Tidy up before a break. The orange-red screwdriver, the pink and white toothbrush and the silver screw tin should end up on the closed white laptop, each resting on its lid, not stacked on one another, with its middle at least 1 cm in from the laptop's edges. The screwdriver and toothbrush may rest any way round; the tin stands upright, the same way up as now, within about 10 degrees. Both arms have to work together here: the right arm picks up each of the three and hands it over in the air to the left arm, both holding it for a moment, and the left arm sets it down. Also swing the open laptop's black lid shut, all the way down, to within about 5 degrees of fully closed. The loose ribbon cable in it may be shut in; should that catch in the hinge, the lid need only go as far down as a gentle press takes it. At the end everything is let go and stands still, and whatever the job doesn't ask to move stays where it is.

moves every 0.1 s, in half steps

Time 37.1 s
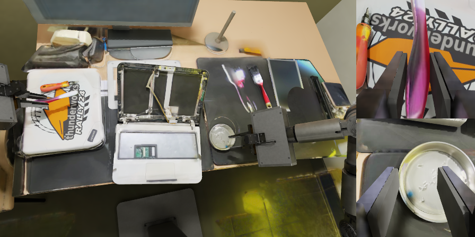C569 R566647280442581504491488599026e642627217 L434640304560577522535500406014e389599209

R492548476 L493552529
R495554481 L495554526
R498546489 L499540514
R499536494 L501524504
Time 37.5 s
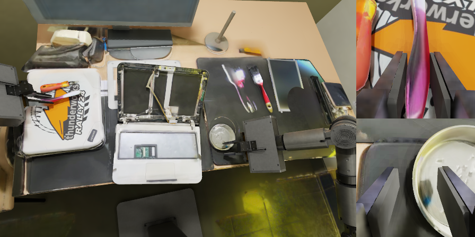C569 R565656277442581504491488599026e643628210 L433650308561577522535499406014e391599212

R501518496498500500473 L502510502500500500517
R500506498498500500473 L500504500500500500517
R500500500500500500493 L500500500500500500508
hold
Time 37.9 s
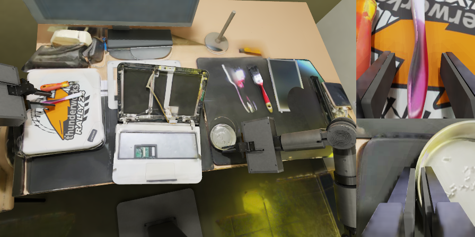C569 R565658277442581504491489599004e643628210 L434650309561576522535499406031e392599212

hold
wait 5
R498488500 L502488498
R498474500 L502478498
R483448493 L521458498500502500500
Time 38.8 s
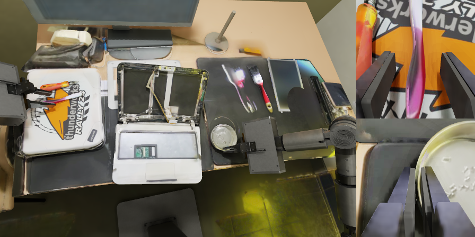C569 R565655275442582503491490599004e641628211 L435647308561576522535499406031e392599213

R470428486 L540444495500504502500
R445418480 L569442490498508502500
R424414472 L592442484496510501500
R405416477 L609444483498512502500
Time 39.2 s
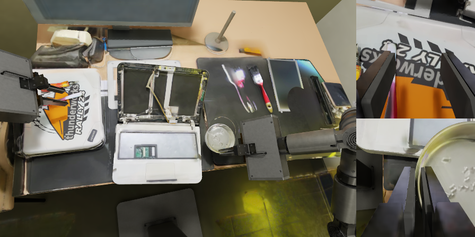C569 R553638271443582503492490599004e631627218 L450635305561578516530497405031e395598217

R397422486 L613450484498512502500
R386434500 L617452482496512501500
R380446511 L617452480496512501500
R386464522 L619454481498512502500e571494543
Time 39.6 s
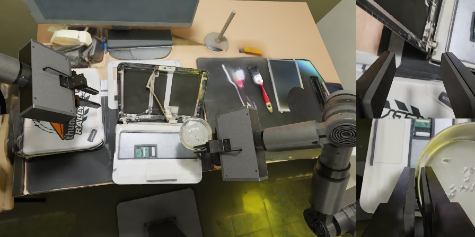C569 R534628271443582503492490599004e614623227 L470627301560579509524493403031e403597223

R393476530 L617456480498512502500e576492542
R422486525 L622458479496514501500
R448492519e482480531 L621460481496514501500
R476498510e504490523 L615464482496512501500
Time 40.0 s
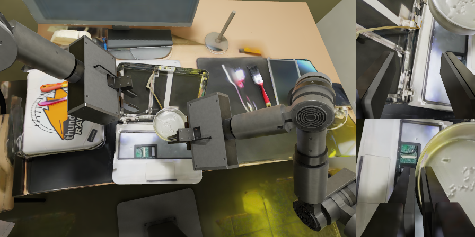C569 R516625276442581503491490599003e603617234 L497618297559581501514490401031e420593233

R495500503 L609468481496510501500
L579476488498508500500
L552484491498506500500
L525492496
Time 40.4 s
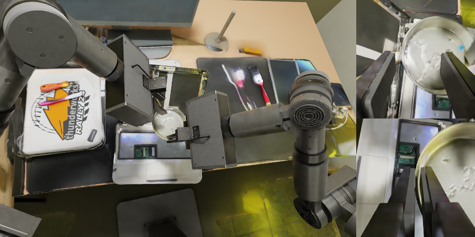C569 R516625276442582503491489599003e603617235 L512614294559581496509488401031e430590238

Re509500508 L508496499e497492506
Re509500506 Le491494503
R504500503
hold
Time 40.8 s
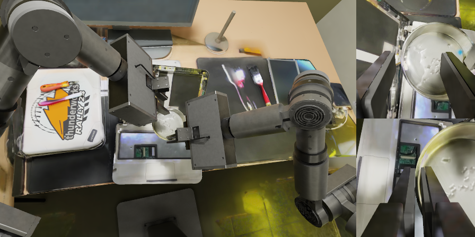C569 R516625276442582503491489599003e604616236 L513614294559581496509488401031e430589238

hold
L503510505
L507520507
L510534510
L512544514e496498501
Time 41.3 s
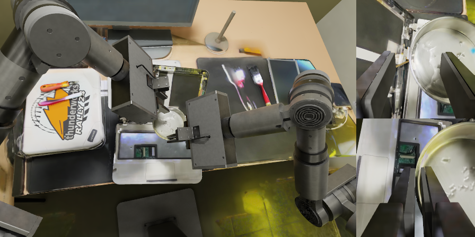C569 R516625277442582503491489599003e604616236 L513617296559581496509489401031e430589238

L511542508e492498501
L508538503
L506530503
L504520499
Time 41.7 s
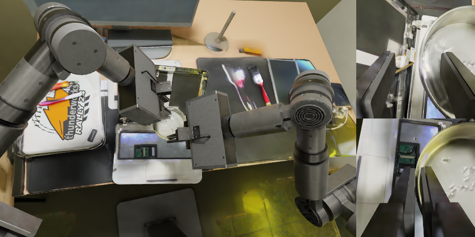C569 R516625276442582503491489599003e604616236 L516625298559581496509488401031e430590238

L502508498500500500470
L500504498500500500470e491496503
L500502500500500500489e491494504
hold
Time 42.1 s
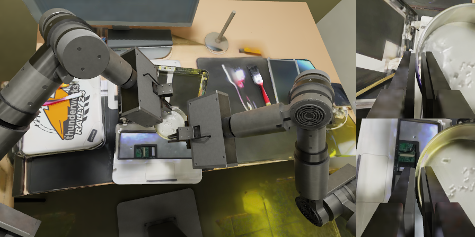C569 R517625277443582504492490599003e605616236 L517627297559581496510488401003e429590238

hold
hold
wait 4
R498500500500500500523
R498500500500500500523
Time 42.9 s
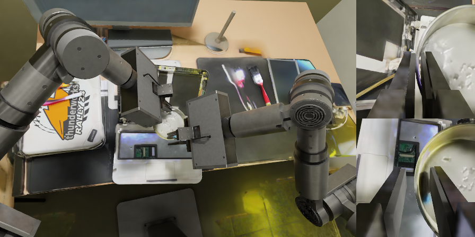C569 R516625277443582503490489599021e605616236 L517627297559581496508489401003e429590238

R500500500500500502509
hold
hold
hold
R506492501
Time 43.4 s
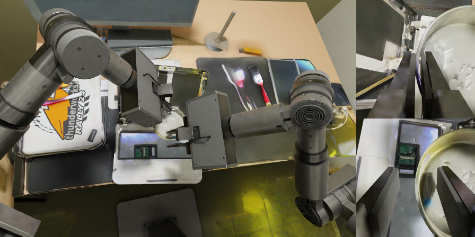C569 R516625276442581503490489599026e605616237 L517627297559581496509488401003e429590238

R512484500
R528474513498502502500 L486498498
R542464524497502504500 L472500495
R559474557496504509500 L438500495e446504486
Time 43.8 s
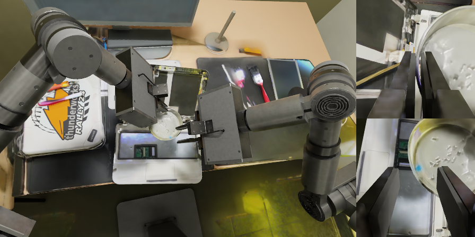C569 R523619280440580502491491599026e608615240 L512626297559581496509488401003e425590236

R570488584495504515500 L408500494500496500498e427508477
R582500600493506517500 L378506498502490502498
R586504607491506519500 L370510501500488500498
R586504611491506519500 L365516504500490500498
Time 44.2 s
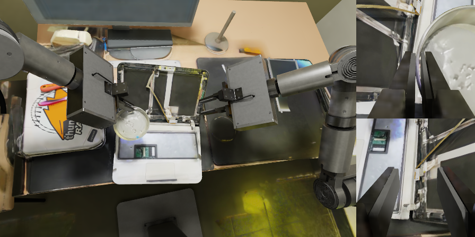C569 R538618300430571499494495600026e619614245 L489627296559581499514489402003e409592230

R584504609491508517500 L367522507500490502498
R573512604493506517500 L366528509500488502498
R564520605493506517500e544472540 L366534512500488500498e446508460
R538544596493504515500 L374542514498488500498e460506464
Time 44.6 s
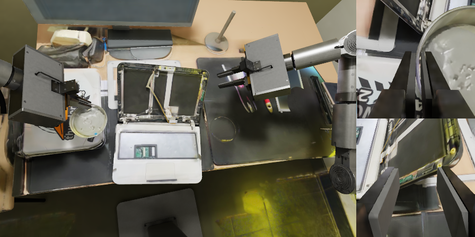C569 R552622322421561498498500600026e627609253 L461633299559581504521489403003e396593222

R517566588498502514500 L381546515498488500498
R486562569498502512500 L408552512500492502498
R464554552497502508500 L433560508500494502498
R440534528 L467554504
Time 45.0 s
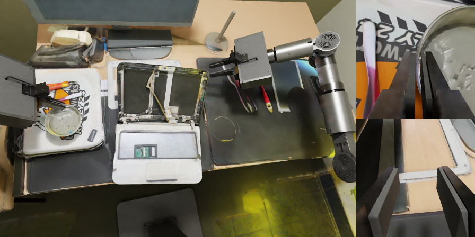C569 R548635335417555499500501600026e625604259 L444644301558581507526489404003e391594218

R426518507 L490546500
R439508499 L500528498
R458506497 L500514498
R478502498 L500506500500500500522
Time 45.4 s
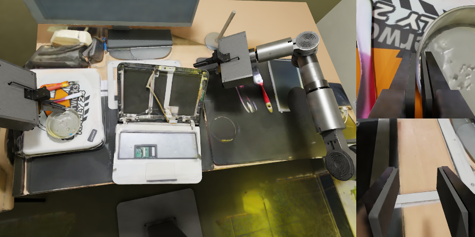C569 R538636336416555499500501600026e619602260 L443649301558581507527489404003e392595217

R494500499 L500502500500500500522
L500500500500500500509
hold
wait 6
R498496489 L492488499
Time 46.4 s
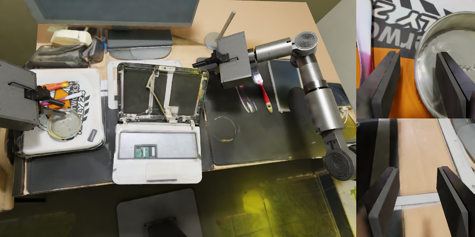C569 R537636336416555499499501600026e618602259 L443649301558581507527489404024e391595217

R498494477 L484478497
R498484463 L469460492
R498472453 L455444488
R500460443 L438428471500500500540
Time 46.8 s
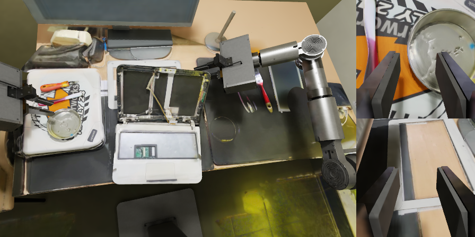C569 R537631328417555499500501600025e619607254 L437640298558581506526488404034e387592215

R501454437501498496500 L429418455500500500540
R499456427501500492500 L436434458502498500536
R499458416502500488500 L451452469502498502516
R498472408502498488500 L472478485
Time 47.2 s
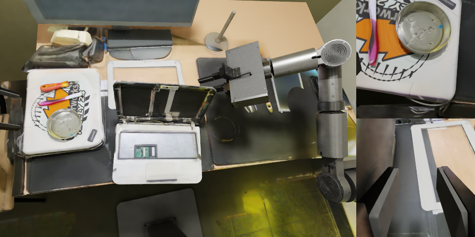C569 R537623314420560499500501600025e620612248 L427628291558581506526489404080e378588210

R495480404502498488500 L491494496
R493496403500500488500
R491508401501500486500
R493524403501500486500
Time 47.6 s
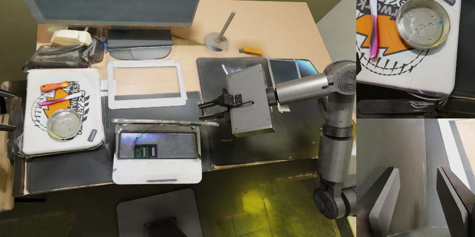C569 R536621292427568500500501600025e620619237 L425627290557582507527489404080e377588209

R493536403500498488500
R491548413500498488500
R492556421500500488500
R493556438500500490500
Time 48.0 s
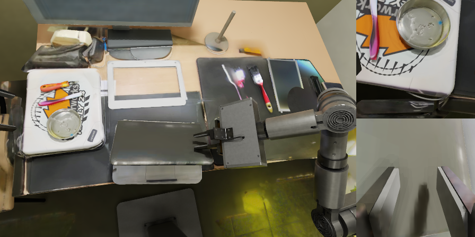C569 R534631275433575500499500600025e620624225 L425627290557582507527489404080e377588209

R493556450498498489500
R495548462497500491500
R495542471499500494500
R496532479
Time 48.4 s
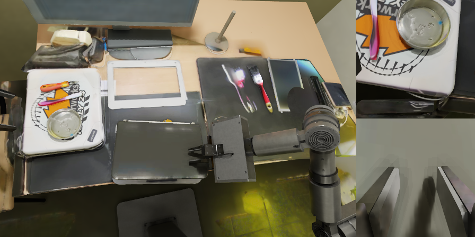C569 R533641268438578499499501600025e621627219 L425627290557582507527489404080e377588209

R498522487499500496500
R499512494
hold
hold
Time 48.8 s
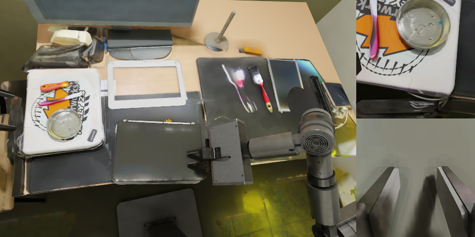C569 R533643267439579499499501600025e621627217 L425627290557582507527489404080e377588209

hold
hold
R500504498
R500508498
R500510498
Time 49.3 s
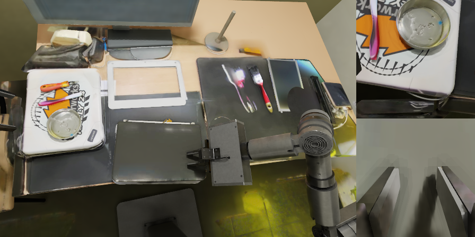C569 R533644267439579499499501600025e621627217 L425627290557582507527489404080e377588209

R500510498
R500510498
R500512498
R500512498
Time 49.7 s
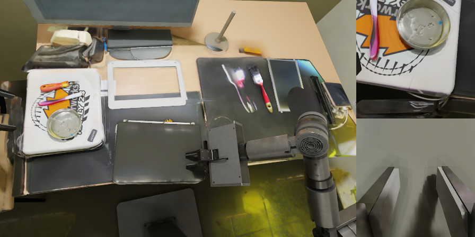C569 R532646266439579499499501600025e622628215 L425627290557582507527489404080e377588209

R500510498
R500510498
R500512498
R502512498
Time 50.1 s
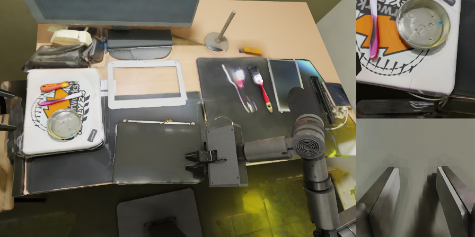C569 R532647266439579499499501600025e622628214 L425627290557582507527489404080e377588209

R500510498
R500512498
R501512496
R502510498
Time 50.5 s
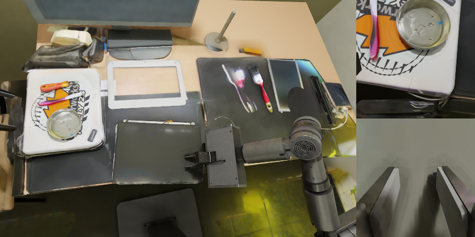C569 R532650265439579499499501600025e623628213 L425627290557582507527489404080e377588209

R500510498
R500512498
R500512498
R502506498
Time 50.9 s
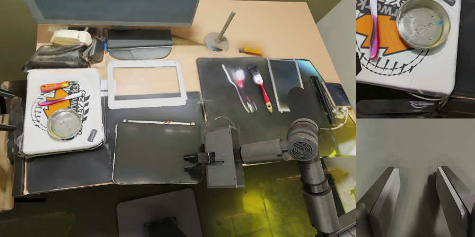C569 R532652265439579499499501600025e624629212 L425627290557582507527489404080e377588209

hold
hold
hold
hold
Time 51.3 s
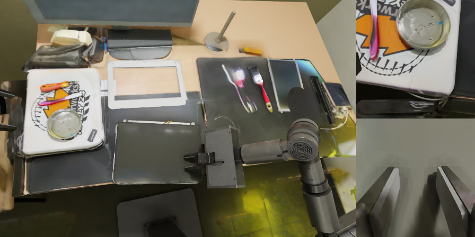C569 R532652265438579499499501600025e624629212 L425627290557582507527489404080e377588209

hold
R504486501
R508472501
R532454512502500500540
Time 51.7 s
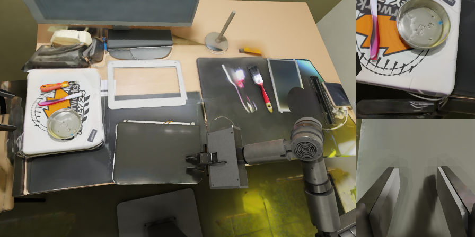C569 R534649265439579498499501600035e625628213 L425627290557582507527489404080e377588209

R557440520502500502540
R586442532502500500535
R601450536502502500514
R584464531
